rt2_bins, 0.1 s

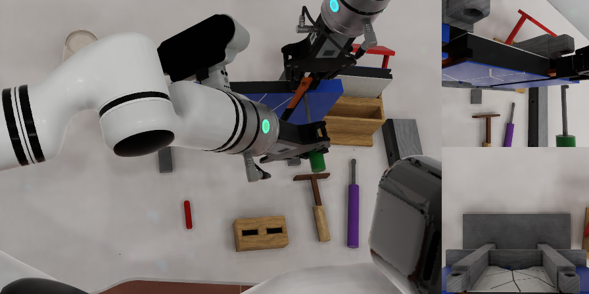R 354 -51 234, 0 0 -100, 5 -100 0, 19. L 264 -51 225, 18 -69 -70, 2 -71 71, 17. Camera -2 201 860, 38 -20 -90, -8 -98 18

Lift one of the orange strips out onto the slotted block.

0 128 128 139 128 128 128 255 125 135 125 127 128 127 255
